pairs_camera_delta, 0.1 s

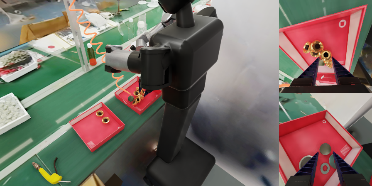R 192 -172 1402, 70 51 50, 17 56 -81, 51. L 20 4 1211, -22 67 70, 61 66 -44, 45. Camera 942, 2 -68 -73

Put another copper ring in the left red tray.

R: position x=+0 y=+0 z=+0 grip=-1 | L: position x=+0 y=+5 z=+4 rotation rx=-0.1 ry=+0.1 rz=-0.1 grip=+1
